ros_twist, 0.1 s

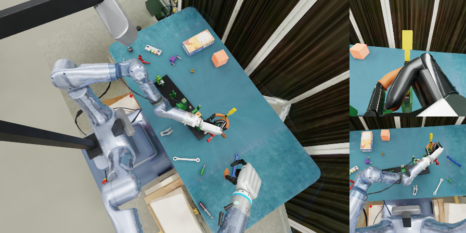R 362 -357 362, -17 76 -63, 99 12 -12, 17, tips -34 96 110, -58 111 138, -43 77 79, -57 76 66, -73 78 56. L 505 -177 242, 91 16 -40, 17 -99 -1, 6, tips 10 98 112, 34 113 138, 30 83 80, 44 81 69, 59 84 56. Camera 197 -224 1051, 12 20 -97, 87 -50 0

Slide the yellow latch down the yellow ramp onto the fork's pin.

right_twist: {linear: {x: 0.000, y: 0.000, z: 0.000}, angular: {x: 0.00, y: 0.00, z: 0.00}}
right_gripper: {position: 0.021}
right_thumb: {thumb_x: 0.000, thumb_y: 0.000, thumb_z: 0.000}
right_index: {index_x: 0.000, index_y: 0.000, index_z: 0.000}
right_middle: {middle_x: 0.000, middle_y: 0.000, middle_z: 0.000}
right_ring: {ring_x: 0.000, ring_y: 0.000, ring_z: 0.000}
right_little: {little_x: 0.000, little_y: 0.000, little_z: 0.000}
left_twist: {linear: {x: -0.005, y: 0.011, z: -0.005}, angular: {x: 0.00, y: 0.00, z: 0.00}}
left_gripper: {position: 0.000}
left_thumb: {thumb_x: 0.000, thumb_y: 0.000, thumb_z: 0.000}
left_index: {index_x: 0.000, index_y: 0.000, index_z: 0.000}
left_middle: {middle_x: 0.000, middle_y: 0.000, middle_z: 0.000}
left_ring: {ring_x: 0.000, ring_y: 0.000, ring_z: 0.000}
left_little: {little_x: 0.000, little_y: 0.000, little_z: 0.000}
